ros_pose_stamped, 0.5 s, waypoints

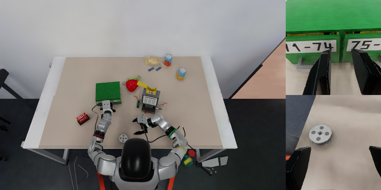R 260 34 76, -17 86 -49, 98 17 -6, 79. L 433 228 53, 90 15 -40, 16 -99 -1, 26. Camera -108 -15 1107, 51 1 -86, 5 -100 2
right_pose: {position: {x: 0.2604, y: 0.0344, z: 0.0761}, orientation: {x: -0.568, y: -0.648, z: -0.307, w: 0.404}}
right_gripper: {position: 0.0789}
left_pose: {position: {x: 0.4327, y: 0.2285, z: 0.0532}, orientation: {x: -0.834, y: -0.065, z: -0.546, w: 0.048}}
left_gripper: {position: 0.0264}

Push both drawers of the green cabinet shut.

right_pose: {position: {x: 0.2444, y: 0.0536, z: 0.0561}, orientation: {x: -0.516, y: -0.697, z: -0.279, w: 0.413}}
right_gripper: {position: 0.0736}
left_pose: {position: {x: 0.4149, y: 0.2236, z: 0.0652}, orientation: {x: -0.826, y: -0.067, z: -0.558, w: 0.047}}
left_gripper: {position: 0.0258}
